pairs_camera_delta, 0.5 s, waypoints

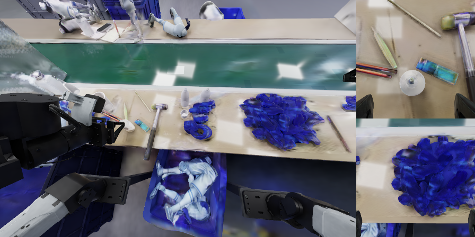R 373 -77 181, 5 -5 100, 100 4 -5, 98. L -232 15 353, 18 -24 95, 97 18 -13, 74. Camera 450, -3 -42 -91

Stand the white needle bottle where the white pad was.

R: position x=+0 y=+0 z=+0 | L: position x=+2 y=+7 z=+64 rotation rx=+0.4 ry=-0.4 rz=+0.5 grip=+1
